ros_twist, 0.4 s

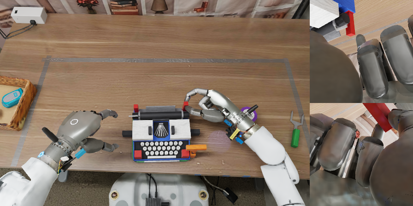R 498 -83 120, 2 91 -42, -100 3 2, 10, tips -56 -153 227, -56 -172 228, -30 -138 134, -6 -138 134, 8 -149 123. L 394 152 136, 14 -31 -94, 99 11 12, 78, tips -77 121 222, -79 216 222, -35 150 122, -17 156 123, 5 158 114. Camera 182 13 778, 44 1 -90, 1 -100 -1

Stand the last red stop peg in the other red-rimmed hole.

right_twist: {linear: {x: 0.000, y: -0.001, z: -0.015}, angular: {x: 0.00, y: 0.00, z: 0.00}}
right_gripper: {position: 0.000}
right_thumb: {thumb_x: 0.000, thumb_y: 0.000, thumb_z: 0.000}
right_index: {index_x: 0.000, index_y: 0.000, index_z: 0.000}
right_middle: {middle_x: 0.000, middle_y: 0.000, middle_z: 0.000}
right_ring: {ring_x: 0.000, ring_y: 0.000, ring_z: 0.000}
right_little: {little_x: 0.000, little_y: 0.000, little_z: 0.000}
left_twist: {linear: {x: 0.000, y: 0.000, z: 0.000}, angular: {x: 0.00, y: 0.00, z: 0.00}}
left_gripper: {position: 0.080}
left_thumb: {thumb_x: 0.000, thumb_y: 0.000, thumb_z: 0.000}
left_index: {index_x: 0.000, index_y: 0.000, index_z: 0.000}
left_middle: {middle_x: 0.000, middle_y: 0.000, middle_z: 0.000}
left_ring: {ring_x: 0.000, ring_y: 0.000, ring_z: 0.000}
left_little: {little_x: 0.000, little_y: 0.000, little_z: 0.000}
